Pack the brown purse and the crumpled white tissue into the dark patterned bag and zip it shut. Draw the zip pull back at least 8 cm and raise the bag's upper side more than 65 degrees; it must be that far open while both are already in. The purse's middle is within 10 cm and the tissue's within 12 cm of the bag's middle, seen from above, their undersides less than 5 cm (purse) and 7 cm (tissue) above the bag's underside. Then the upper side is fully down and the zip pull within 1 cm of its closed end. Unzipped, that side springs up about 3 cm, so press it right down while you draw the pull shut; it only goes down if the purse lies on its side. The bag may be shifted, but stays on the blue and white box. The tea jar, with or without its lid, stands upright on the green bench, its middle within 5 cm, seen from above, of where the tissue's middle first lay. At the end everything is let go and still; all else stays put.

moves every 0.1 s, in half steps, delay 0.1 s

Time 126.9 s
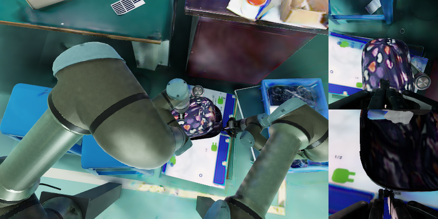C576 R602838299459591500501500600010 L526752308515599501500499600001

R510500497
R510500497
R510500497
R508500497
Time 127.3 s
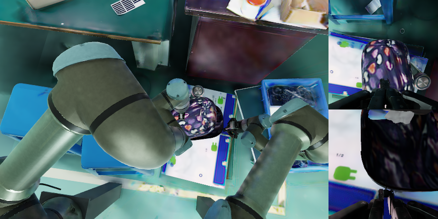C576 R603838298459591500501500600010 L526752308515599501500499600001

R508500499
R506500499
R508500499
R506500497
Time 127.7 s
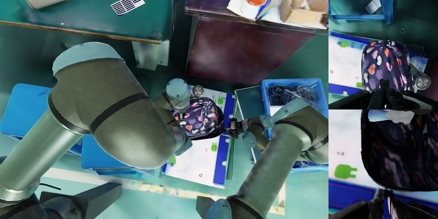C576 R604838298459591500501500600010 L526752308515599501500499600001

R508500497
R506500497
R506500497
R506500499
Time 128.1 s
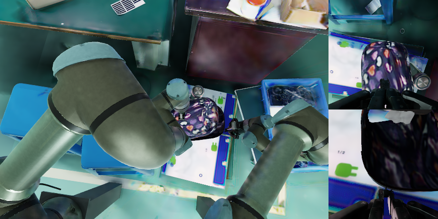C576 R605838298459591500501500600010 L526752308515599501500499600001

R508500499
R508500499
R506500497
R506500497
